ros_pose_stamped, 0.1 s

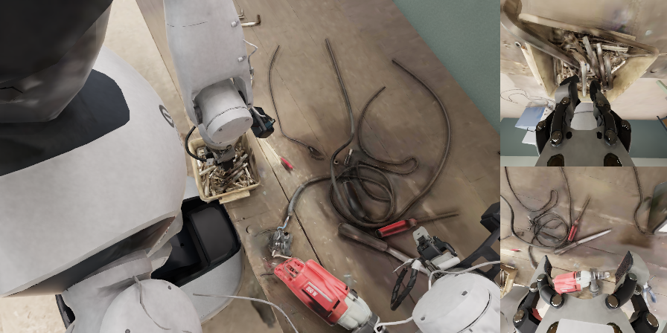R 460 -348 220, 55 14 -82, 26 -97 1, 120. L 196 32 61, -7 1 -100, 4 -100 -1, 18. Camera 145 -233 775, 14 30 -94, 91 -42 0
right_pose: {position: {x: 0.4602, y: -0.3478, z: 0.2201}, orientation: {x: -0.946, y: -0.128, z: -0.297, w: 0.035}}
right_gripper: {position: 0.1202}
left_pose: {position: {x: 0.1964, y: 0.0315, z: 0.0612}, orientation: {x: -0.999, y: -0.019, z: 0.036, w: 0.006}}
left_gripper: {position: 0.0184}

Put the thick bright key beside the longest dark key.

left_pose: {position: {x: 0.1965, y: 0.0324, z: 0.0563}, orientation: {x: -0.999, y: -0.019, z: 0.035, w: 0.007}}
left_gripper: {position: 0.0179}
